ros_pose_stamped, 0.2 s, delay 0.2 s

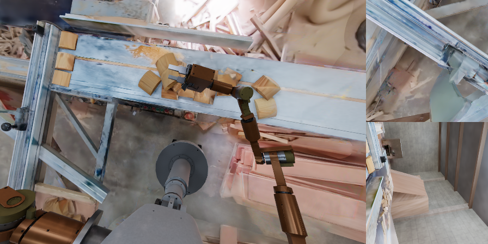R 651 96 272, 4 98 20, 4 -20 98, 84. L 404 1009 274, 12 -16 -98, -83 -56 -1, 84. Base. Head 12 46. Camera 468 -29 762, 0 8 -100, 20 -98 -8
right_pose: {position: {x: 0.6505, y: 0.0961, z: 0.2718}, orientation: {x: -0.029, y: -0.631, z: -0.775, w: 0.001}}
right_gripper: {position: 0.0840}
left_pose: {position: {x: 0.4039, y: 1.0094, z: 0.2741}, orientation: {x: 0.877, y: -0.470, z: 0.090, w: 0.044}}
left_gripper: {position: 0.0840}
base: {forward: 0.0000, left: 0.0000, turn_left: 0.000}
head: {pan: 0.211, tilt: 0.803}

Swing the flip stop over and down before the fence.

right_pose: {position: {x: 0.6505, y: 0.0960, z: 0.2719}, orientation: {x: -0.029, y: -0.631, z: -0.775, w: 0.001}}
right_gripper: {position: 0.0830}
left_pose: {position: {x: 0.3888, y: 1.0221, z: 0.2793}, orientation: {x: 0.850, y: -0.523, z: 0.064, w: 0.025}}
head: {pan: 0.209, tilt: 0.803}
